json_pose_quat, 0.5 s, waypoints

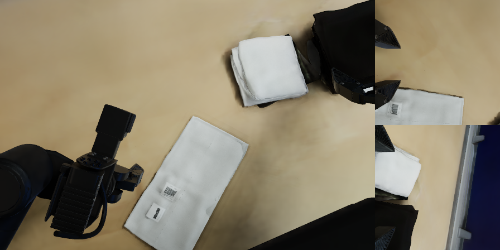R 375 -339 225, 79 19 -59, 26 -96 3, 108. L 319 142 122, 30 -15 -94, -59 -80 -6, 54. Camera 157 52 856, 27 -8 -96, -29 -96 0
{"right": {"position": [0.375, -0.339, 0.225], "rotation": [0.045, -0.882, -0.125, -0.452], "gripper": 0.108}, "left": {"position": [0.319, 0.142, 0.122], "rotation": [0.023, 0.934, -0.313, 0.171], "gripper": 0.054}}

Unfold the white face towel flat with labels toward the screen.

{"left": {"position": [0.311, 0.089, 0.083], "rotation": [0.012, 0.924, -0.377, 0.059], "gripper": 0.038}}
